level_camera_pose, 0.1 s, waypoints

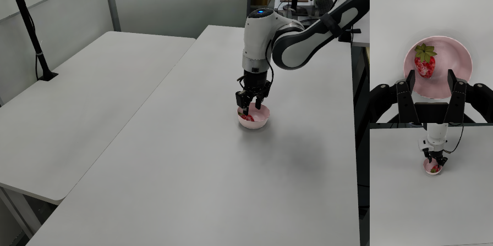R 198 663 886, 0 100 0, 84 0 54, 56. Camera 727, -4 62 78, 100 6 0
R549666472500600500584500554056

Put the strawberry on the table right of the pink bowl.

R549674473500600500584500554056
